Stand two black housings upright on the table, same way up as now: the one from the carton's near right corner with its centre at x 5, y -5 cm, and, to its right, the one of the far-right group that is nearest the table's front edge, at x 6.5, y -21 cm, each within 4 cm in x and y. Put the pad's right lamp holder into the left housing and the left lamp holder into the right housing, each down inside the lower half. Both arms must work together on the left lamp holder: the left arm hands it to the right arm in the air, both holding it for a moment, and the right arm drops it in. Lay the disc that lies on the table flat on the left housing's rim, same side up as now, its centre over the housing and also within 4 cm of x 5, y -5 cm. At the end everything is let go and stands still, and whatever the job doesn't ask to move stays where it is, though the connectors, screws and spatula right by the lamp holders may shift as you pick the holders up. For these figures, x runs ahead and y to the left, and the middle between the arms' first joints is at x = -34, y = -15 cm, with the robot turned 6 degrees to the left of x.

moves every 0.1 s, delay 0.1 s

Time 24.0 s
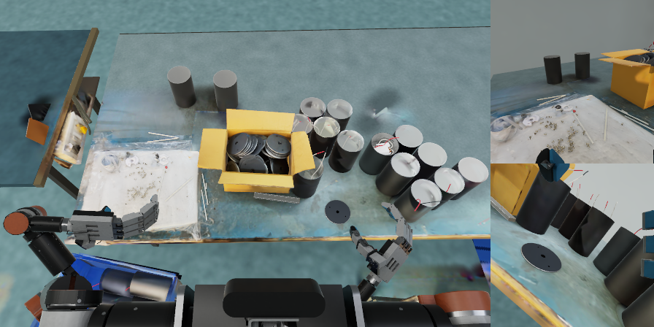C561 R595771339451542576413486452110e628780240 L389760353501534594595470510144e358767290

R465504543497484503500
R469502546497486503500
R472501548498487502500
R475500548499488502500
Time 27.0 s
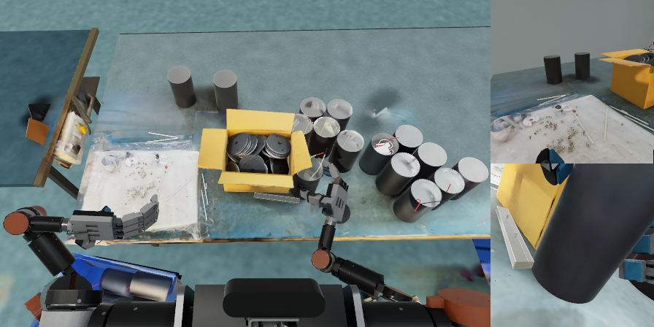C561 R553783384422542547441475424085e611777278 L389760353501534594595470510144e358767290

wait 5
R505498499
R511497498
R519490485
R524483473500499500500
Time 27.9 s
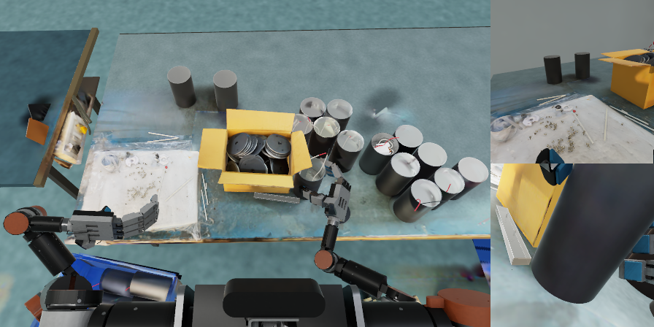C561 R557781383422542547440475424084e615778276 L389760353501534594595470510144e358767290

R512486458500493500500
R498489445500488500500
R482494447499484500500
R469498452499481501500
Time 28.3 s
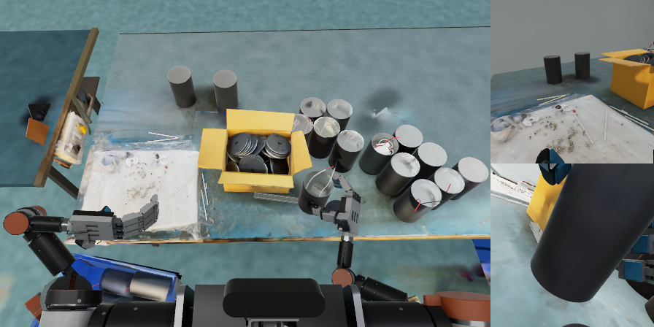C561 R558775363417543536452475416084e630781265 L389760353501534594595470510144e358767290

R456500468500483501500
R446502481500484500500
R442501490500485500500
R442502496501487500500
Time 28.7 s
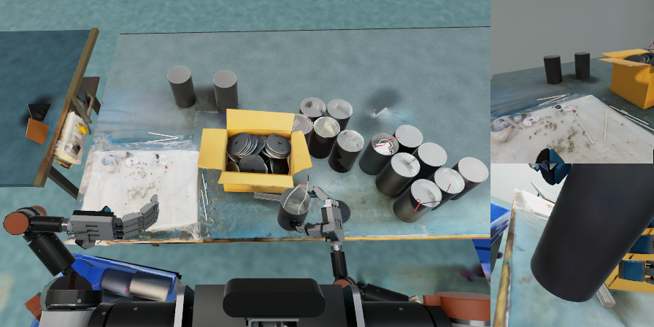C561 R534776350410543509478474406084e629780266 L389760353501534594595470510144e358767290

R440500497501487500500
R440500497500487500500
R447502497500489501500
R453505498501491500500
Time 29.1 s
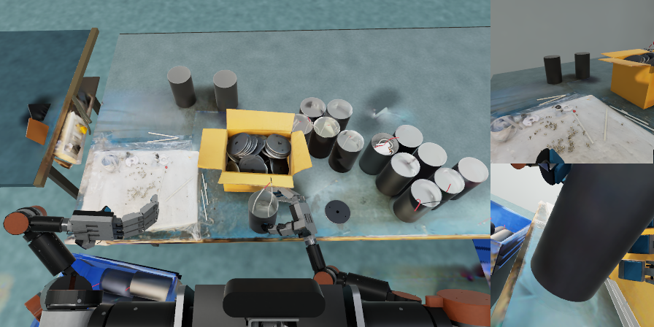C561 R511777349410542494495474403084e617778275 L389760353501534594595470510144e358767290

R467508500501494500500
R480509500
R489507500
R494504500e496496508
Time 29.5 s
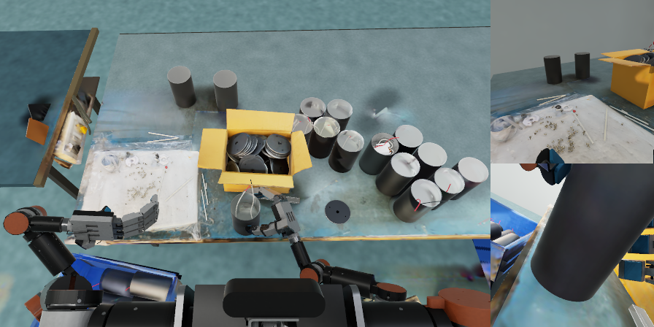C561 R498781349410542487502475403084e607775280 L389760353501534594595470510144e358767290

R498502500e500497507
R499500500
hold
hold
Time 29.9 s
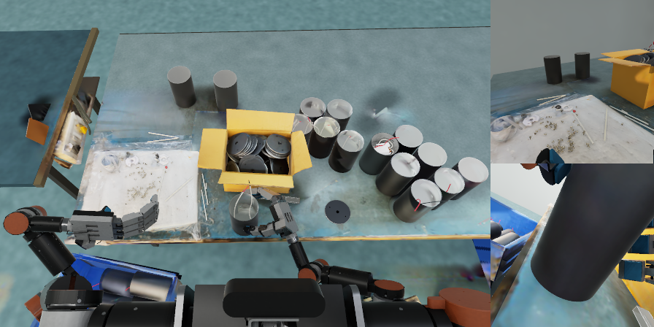C561 R497782349410542487502475403084e606774282 L389760353501534594595470510144e358767290

hold
R500499500500499500531
R500499500500499500531
R501500500500500500510
hold
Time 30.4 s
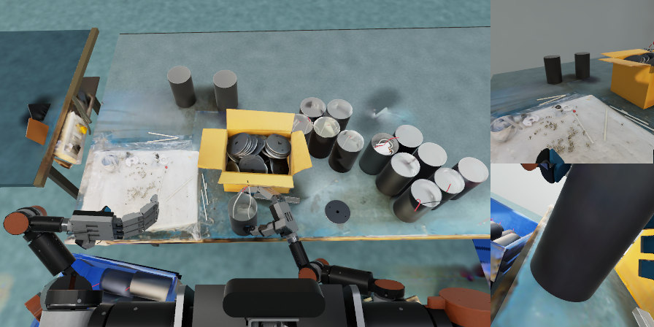C561 R497782349410542487503475403106e607774283 L389760353501534594595470510144e358767290

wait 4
R509500501
R518500502
R534500504
R547500505500501500500
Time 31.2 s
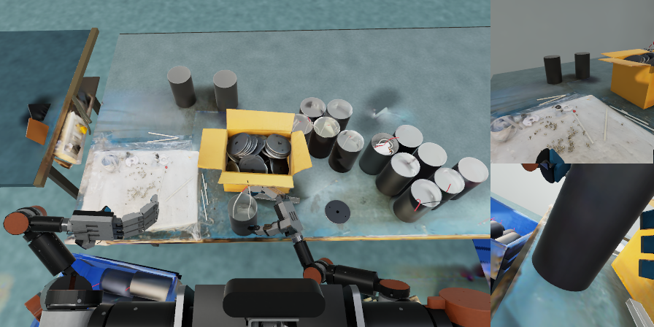C561 R506781350410542486503475403106e616776281 L389760353501534594595470510144e358767290

R553496498499506499500
R556492490498511498500
R557490484497514499500
R556486480497516499500
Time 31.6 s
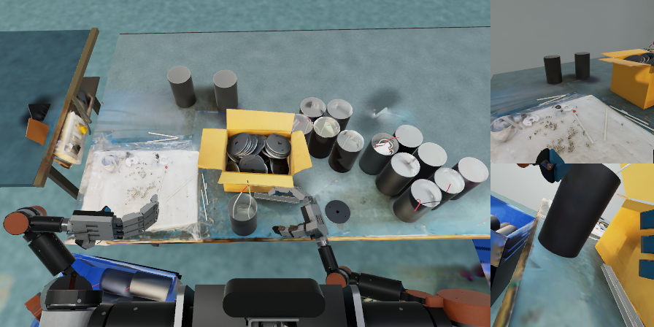C561 R530777346410544500487474404106e632778270 L389760353501534594595470510144e358767290

R557486480497517499500
R557486481497519499500
R557487485497523498500
R558488487496525498500
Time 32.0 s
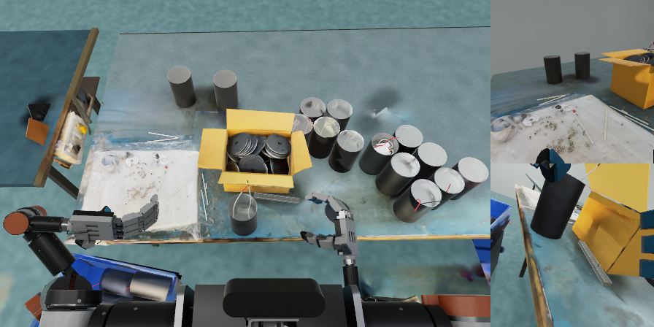C561 R553771339415547522462472412107e638780253 L389760353501534594595470510144e358767290

R556489490496528499500
R554491494496530498500
R551491496496530498500
R551491497496531498500
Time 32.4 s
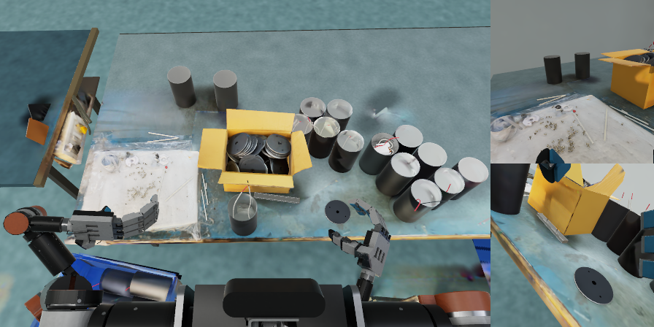C561 R579767336435553554426470440107e629780240 L389760353501534594595470510144e358767290

R551491499496531498500
R551491501497531498500
R554492506497531497500
R556493510497530498500
